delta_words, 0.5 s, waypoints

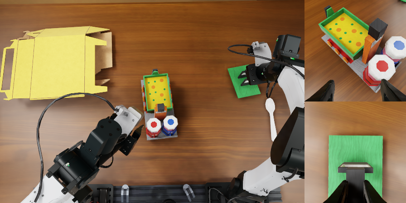R 346 835 376, -9 93 37, 98 2 21, 18. L -57 740 176, 47 64 61, 79 2 -62, 52. Camera 917, 0 95 31, 100 0 0

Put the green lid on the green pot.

R left 56 up 123 near 2 tipaway 5 cw 2 tipright 1 close 14 L close 1
